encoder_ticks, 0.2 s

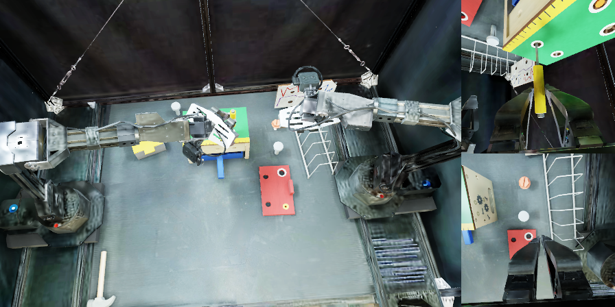R joints -19 -22 30 -17 78 77, 135 -244 211, 31 -2 -95, -2 -100 1, 0. L joints 10 12 2 37 43 125, 180 -50 217, 49 -50 -71, 72 70 1, 16. Camera -287 -20 983, 42 -2 -91, -9 -100 -2
1836,1794,2386,1850,2931,2920,0,2160,2182,2076,2464,2536,3473,16

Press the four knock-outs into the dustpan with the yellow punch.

1836,1794,2386,1850,2931,2920,0,2163,2182,2074,2465,2539,3475,0
